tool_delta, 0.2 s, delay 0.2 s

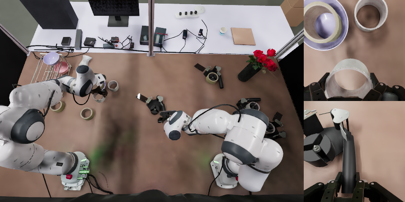R 119 1157 337, -6 83 56, 100 0 10, 32. L -394 1070 485, -2 100 -2, 98 2 -19, 83. Camera 1182, 1 92 38, 100 -1 0

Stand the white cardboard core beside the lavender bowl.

R500500500500500500468 L511494524498502504460
